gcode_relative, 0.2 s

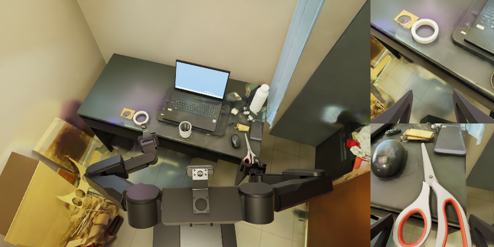R 308 -347 16, 85 -9 -52, -10 -99 1, 98. L 418 259 171, 68 18 -71, 26 -96 1, 50. Camera -118 44 1298, 48 0 -88, -2 -100 -1

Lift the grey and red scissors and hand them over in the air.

T1 G91 G1 X0.0 Y0.0 Z0.0 A0.0 B0.0 C0.0 S99.8
T2 G91 G1 X-0.2 Y-0.9 Z-0.8 A-0.2 B0.4 C-0.1 S49.8
